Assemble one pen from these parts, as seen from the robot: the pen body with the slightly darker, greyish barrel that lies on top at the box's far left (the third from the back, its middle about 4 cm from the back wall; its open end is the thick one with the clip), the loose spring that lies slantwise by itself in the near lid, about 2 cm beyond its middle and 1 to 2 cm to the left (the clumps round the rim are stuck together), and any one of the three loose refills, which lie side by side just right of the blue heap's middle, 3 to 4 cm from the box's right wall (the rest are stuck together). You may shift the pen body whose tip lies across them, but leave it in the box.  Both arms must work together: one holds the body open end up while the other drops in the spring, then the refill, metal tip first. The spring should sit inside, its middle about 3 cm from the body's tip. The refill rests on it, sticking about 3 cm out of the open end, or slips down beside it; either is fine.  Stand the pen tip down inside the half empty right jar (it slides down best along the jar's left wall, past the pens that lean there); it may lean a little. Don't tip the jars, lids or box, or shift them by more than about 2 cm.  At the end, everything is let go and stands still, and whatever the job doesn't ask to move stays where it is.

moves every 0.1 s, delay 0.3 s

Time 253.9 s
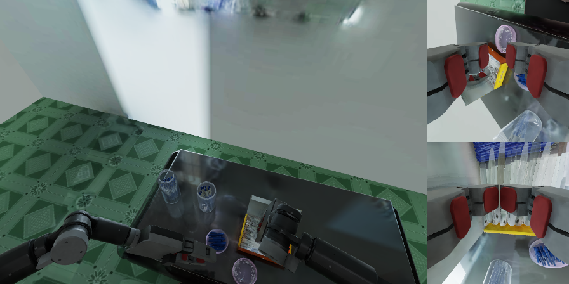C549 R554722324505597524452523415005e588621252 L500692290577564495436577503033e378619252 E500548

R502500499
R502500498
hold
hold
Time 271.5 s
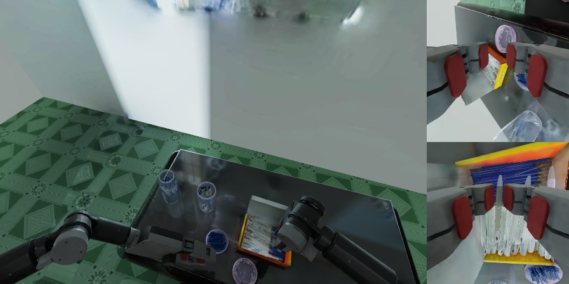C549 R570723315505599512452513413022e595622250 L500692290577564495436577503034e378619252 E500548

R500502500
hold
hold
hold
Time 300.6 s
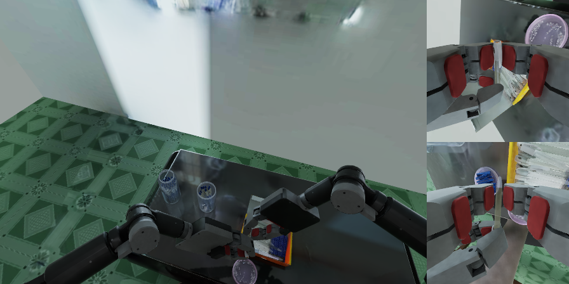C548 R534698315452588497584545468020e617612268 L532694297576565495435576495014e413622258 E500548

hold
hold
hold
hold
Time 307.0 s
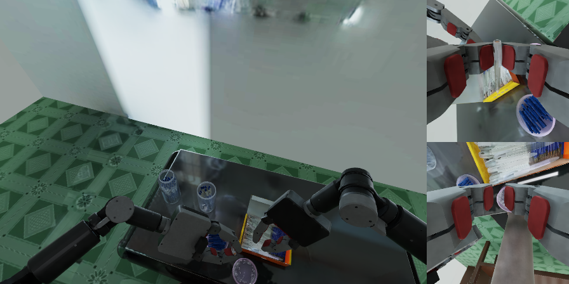C548 R542697306464593495572524435023e616614265 L521690298584552488450567445014e405622260 E500548

R491509494 L496500500495497499500
R490509494499502499500 L496500500495498499500
R490508494e485507494 L496500500496498499500
R490508494499501499500e486507493 L496499500496498499500
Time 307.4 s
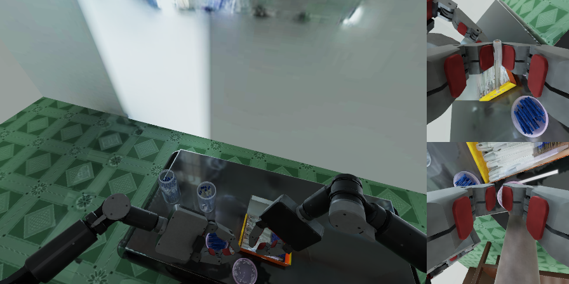C548 R538701303464593494571523433019e612616263 L519690297585550487453563439014e404621260 E500548

R490509494499502499500 L496500500495498499500
R490509495499502500500 L496499500495497499500
R490509494499502500500 L496499501496497499500
R491508494 L496499500496498499500
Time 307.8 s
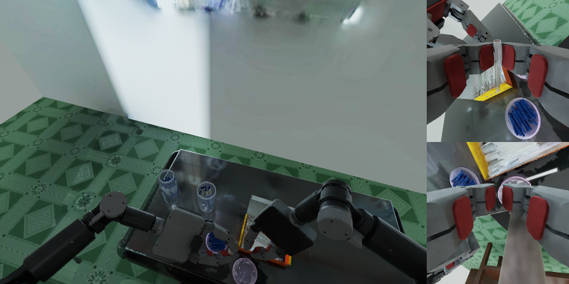C548 R535704302466594494569521431020e608618262 L517690297586548486456560434014e403621260 E500548

R490508494499501499500 L496499500495498499500
R490509494498502499500e482505493 L496499500495497499500
R491508495e483506491 L496500500496497500500
R493510496 L492499500492496499500
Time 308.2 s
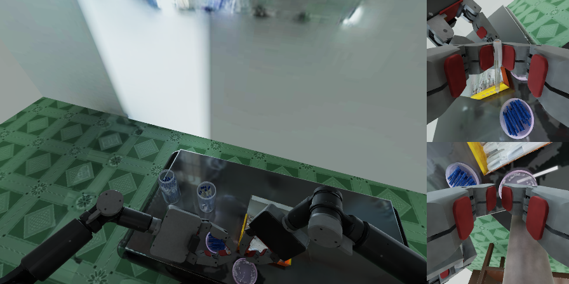C548 R530708299466594494567519429020e604620260 L516689297588546486459556428014e402621260 E500548

R497513498 L489497499487494497500
R499509499 L492500499491495498500
R499509499 L492499501492495498500
R498510499 L491497501490494498500
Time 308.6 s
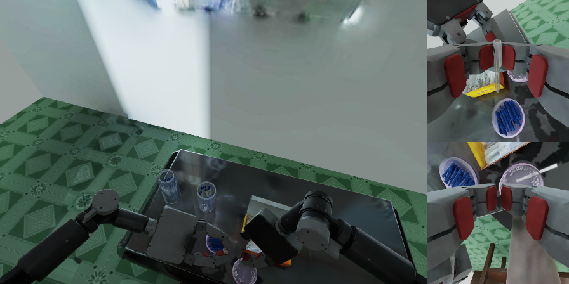C548 R527713298467594493567518428018e600621258 L512688297590542486466546418014e400621259 E500548

R499510498e492503494 L490499500490494498500
R499509499e492503494 L492499499491495498500
R497509499 L493499500491496498500
R498508499 L493499500492496498500
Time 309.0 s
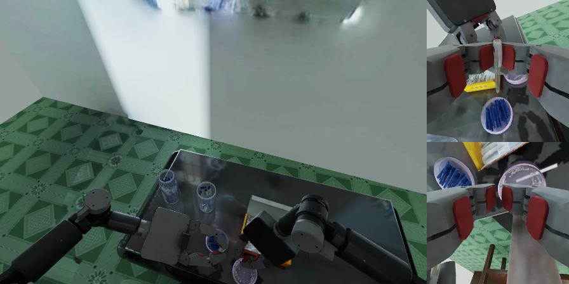C548 R527716297467594493567518428018e599622257 L509688298591539488473538411014e399621259 E500548

R499507499 L493498501493496499500
R500504499 L496499500496498500500
L496500500496498499500
L496499499495497498500
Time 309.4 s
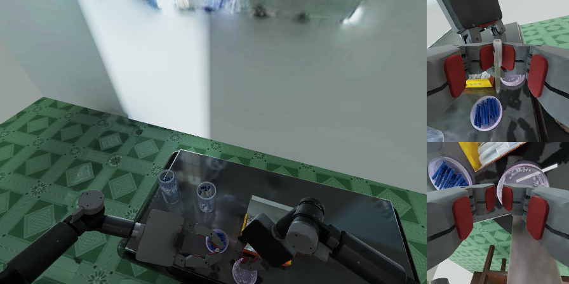C548 R526720297467594493567518428019e597622255 L506687297593535489479526406014e397622259 E500548

L495499500495497499500
L496499500495497499500
L496500500495498499500
L496500500495498499500
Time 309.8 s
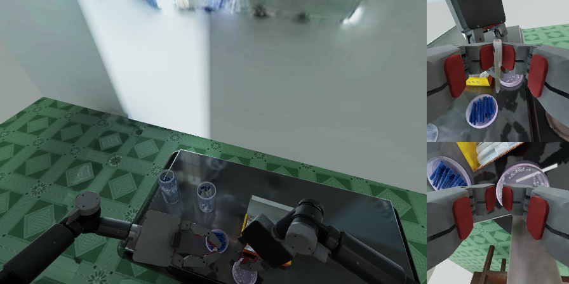C548 R526720297467594493567518428020e597622255 L504687297594533491484519403014e396622258 E500548

L497499500497498500500
L498500499498498500500
L498500499497499499500
L498499500497499499500
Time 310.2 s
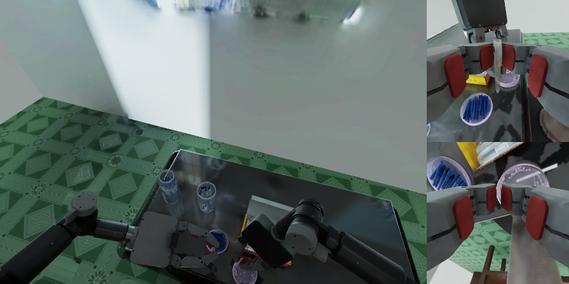C548 R526720297467594493567518428020e597622255 L503686298595531492487513402014e395622257 E500548

L497499501498498500500
L497500499497499500500
L498501499497499499500
L498500500498498499500
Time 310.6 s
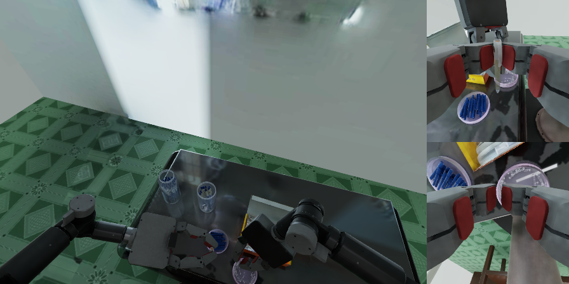C548 R526720297467594493567518428017e597622255 L502685297595530493490509401014e394622256 E500548

L497500500498498499500
L498500500497499500500
L498499500497499500500
L498499500498499499500
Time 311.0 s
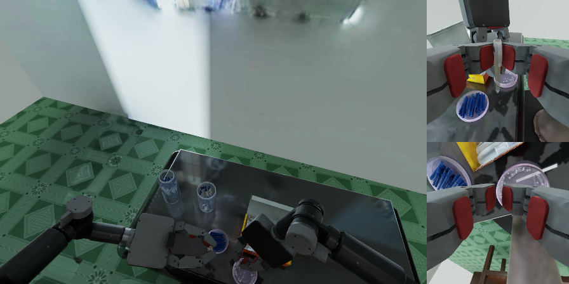C548 R526720297467594493567518428019e597622255 L501686297595529494491506401014e394622256 E500548

L498500500498499499500
hold
hold
hold
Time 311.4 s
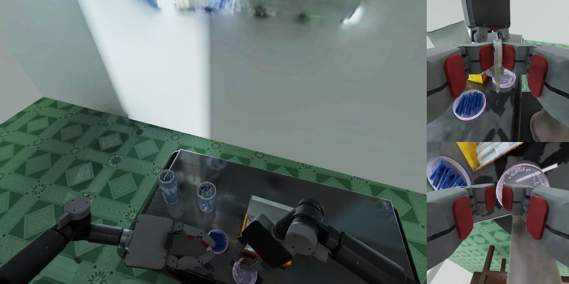C548 R526720297467594493567518428020e597622255 L500686297596528494493501400014e393622255 E500548

hold
hold
hold
hold
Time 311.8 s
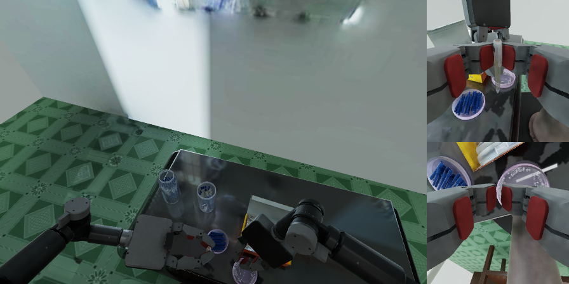C548 R526720297467594493567518428020e597622255 L500686297596528494494501400014e393622255 E500548

hold
hold
hold
hold
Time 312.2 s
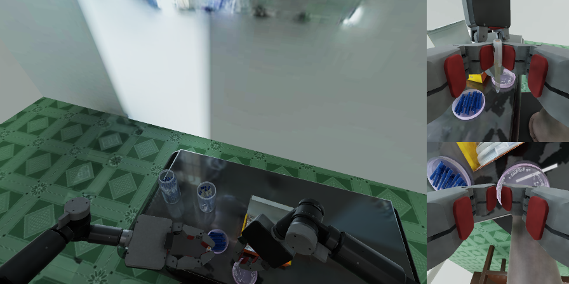C548 R526720297467594493567518428018e597622255 L500686297596528494494501400014e393622255 E500548

hold
hold
hold
hold
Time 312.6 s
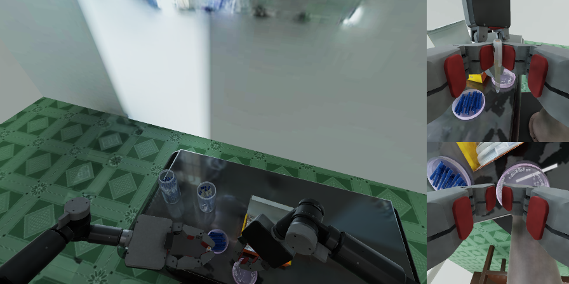C548 R526720297467594493567518428019e597622255 L500686297596528494494501400014e393622255 E500548

hold
hold
hold
hold
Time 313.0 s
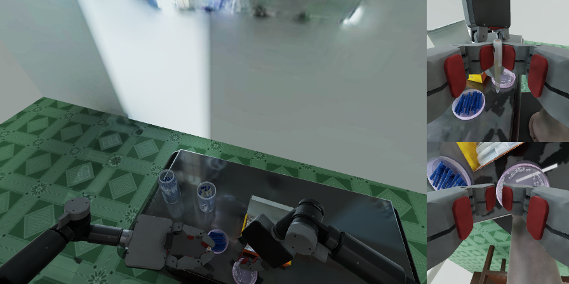C548 R526720297467594493567518428020e597622255 L500686297596528494494501400014e393622255 E500548

hold
hold
hold
hold
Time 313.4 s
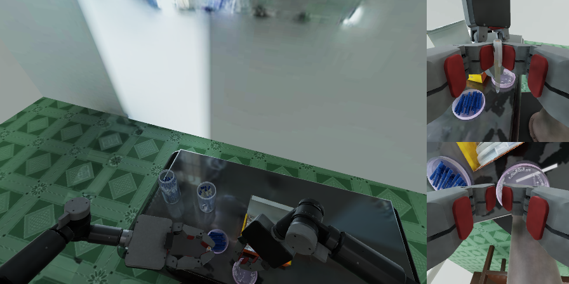C548 R526720297467594493567518428020e597622255 L500686297596528494494501400014e393622255 E500548

hold
hold
hold
hold
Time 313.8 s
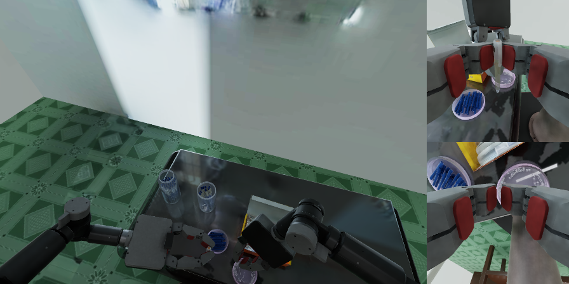C548 R526720297467594493567518428019e597622255 L500686297596528494494501400014e393622255 E500548

R500502500
R500504501
R501504500
R501503500
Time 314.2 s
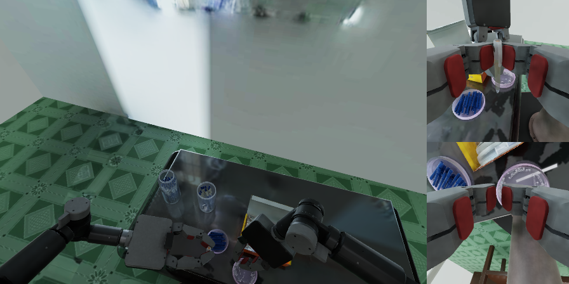C548 R526720297467594493567518428017e597622255 L500686297596528494494501400014e393622255 E500548

R500503500
R500503500
R500502500
R500502500500500500496
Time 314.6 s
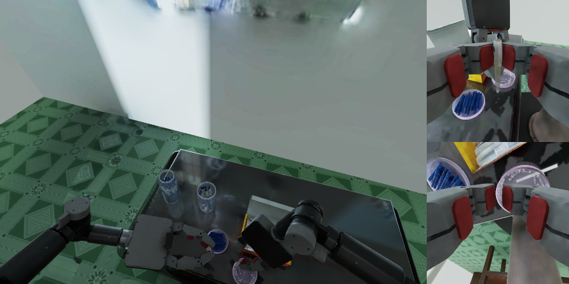C548 R526722297467594493567518428019e597622255 L500686297596528494494501400014e393622255 E500548

R500503500
R500503500
R501502500
R501502500
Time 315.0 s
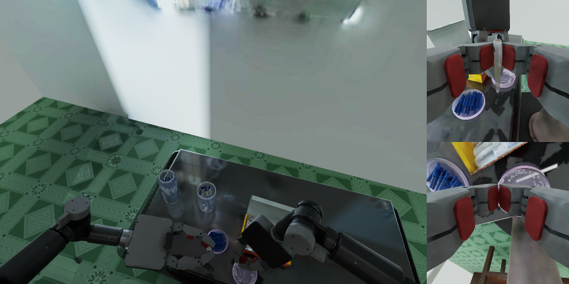C548 R526723297467594493567518428015e597622255 L500686297596528494494501400014e393622255 E500548

R500503500
R500503500
R501503500
R500502500
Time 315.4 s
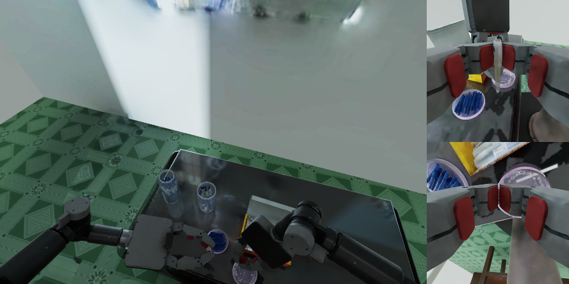C548 R526724297467594493567518428013e597622255 L500686297596528494494501400014e393622255 E500548

hold
hold
hold
hold
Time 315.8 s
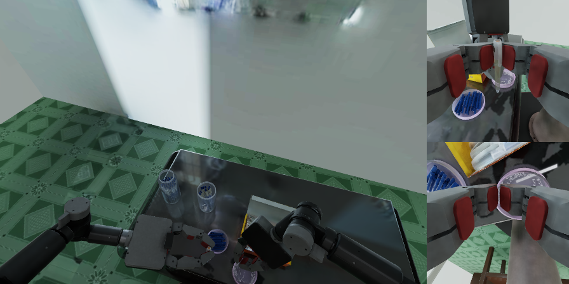C548 R527725297467594493567518428014e597622255 L500686297596528494494501400014e393622255 E500548

hold
hold
hold
hold
hold
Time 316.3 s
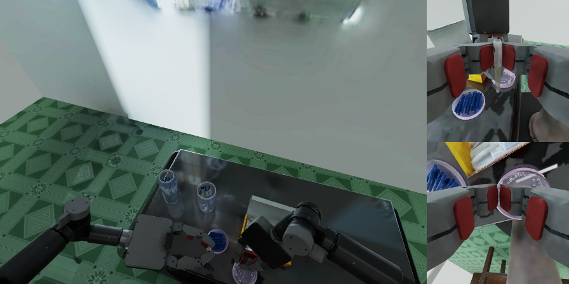C548 R527725297467594493567518428014e597622255 L500686297596528494494501400014e393622255 E500548

R500501501500500499506
R500501501500500500505
hold
hold
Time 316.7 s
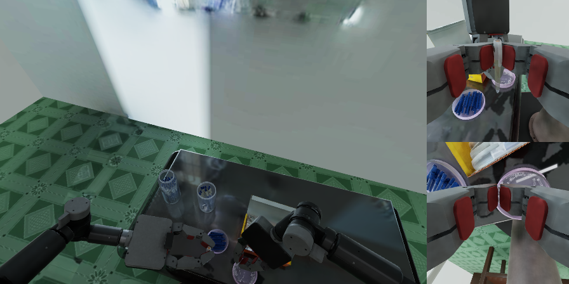C548 R526725297467594493567518428018e596622255 L500686297596528494494501400014e393622255 E500548

hold
hold
hold
hold
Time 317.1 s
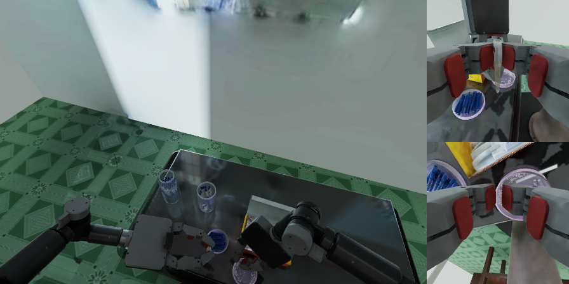C548 R527725297467594493567518428018e596622255 L500686297596528494494501400014e393622255 E500548

hold
hold
hold
hold
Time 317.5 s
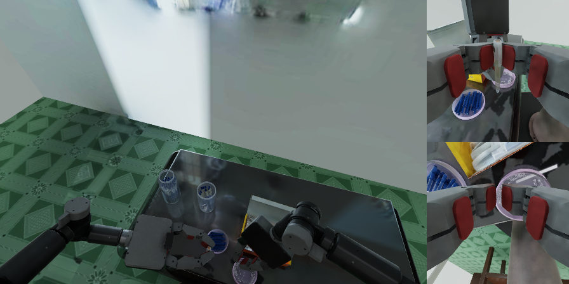C548 R527725297467594493567518428019e596622255 L500686297596528494494501400014e393622255 E500548

hold
hold
hold
hold
